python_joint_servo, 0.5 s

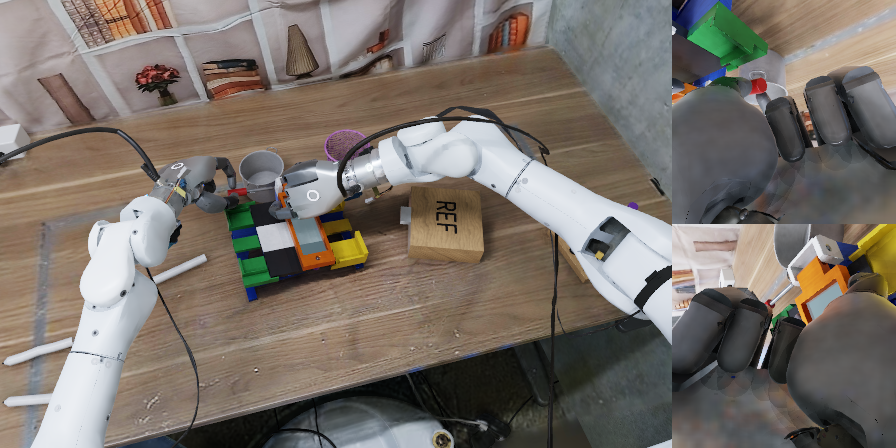R joints -10 -34 -51 -81 -117 40 -30, 621 0 99, 69 14 -71, 6 -99 -14, 57, tips -40 -137 230, -36 -203 231, -10 -145 131, 11 -149 125, 27 -153 115. L joints 34 33 26 -93 40 8 -29, 658 109 114, 13 -47 -88, 99 10 9, 10, tips -24 155 230, -25 173 231, -4 146 139, 19 148 135, 33 153 123. Camera 48 86 875, 53 -15 -83, -27 -96 0
right.servo_j([-0.178, -0.596, -0.891, -1.415, -2.043, 0.704, -0.520])
right.gripper.move(0.057)
right.move_thumb(-0.040, -0.137, 0.230)
right.move_index(-0.036, -0.203, 0.231)
right.move_middle(-0.010, -0.145, 0.131)
right.move_ring(0.011, -0.149, 0.125)
right.move_little(0.027, -0.153, 0.115)
left.servo_j([0.601, 0.573, 0.458, -1.615, 0.702, 0.136, -0.503])
left.gripper.move(0.010)
left.move_thumb(-0.024, 0.155, 0.230)
left.move_index(-0.025, 0.173, 0.231)
left.move_middle(-0.004, 0.146, 0.139)
left.move_ring(0.019, 0.148, 0.135)
left.move_little(0.033, 0.153, 0.123)

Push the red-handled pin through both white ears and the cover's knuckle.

right.servo_j([-0.160, -0.578, -0.903, -1.371, -2.057, 0.693, -0.540])
right.gripper.move(0.014)
left.servo_j([0.600, 0.570, 0.461, -1.615, 0.704, 0.139, -0.504])
left.gripper.move(0.000)
